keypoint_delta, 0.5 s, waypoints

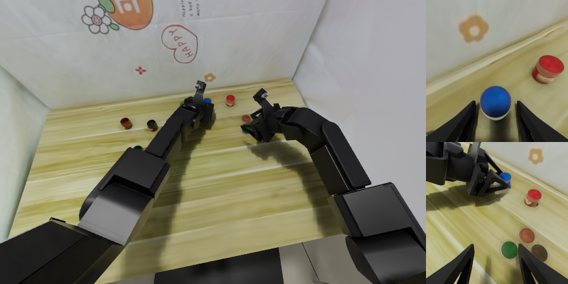R 113 493 353, -60 63 49, 63 -1 78, 53. L -29 564 487, 34 51 79, 92 0 -40, 49. Base. Camera 590, 0 87 49, 100 0 0

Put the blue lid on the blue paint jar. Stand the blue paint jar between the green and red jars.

R500500500497500496503500503 L476440442502503497493502500
